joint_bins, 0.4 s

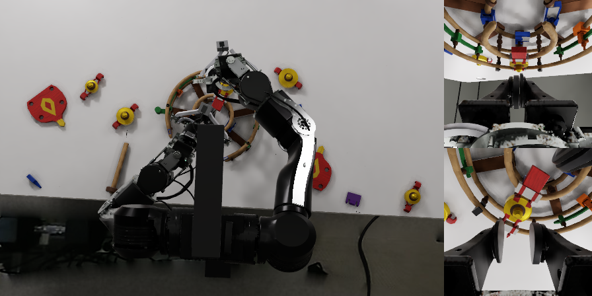R joints 63 3 -69 54 64 -34 -76, 402 1 130, 17 1 -99, -13 99 -1, 31. L joints -10 -20 41 110 -16 18 51, 321 33 129, 73 -30 -62, 37 93 -1, 0. Camera 10 -17 1560, 15 1 -99, 7 -100 0

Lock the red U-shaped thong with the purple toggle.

130 129 128 131 128 126 125 98 127 128 128 128 128 128 129 0
